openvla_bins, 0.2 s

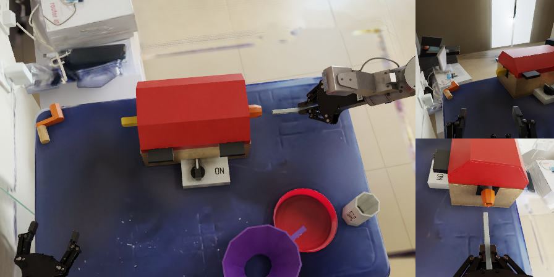R 200 -62 993, -73 19 66, -6 -97 21, 7. L -271 167 840, 21 -88 44, 98 19 -8, 69. Camera 988, 0 -36 -93

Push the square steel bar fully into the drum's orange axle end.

127 124 131 128 128 124 0 128 128 128 128 128 128 255
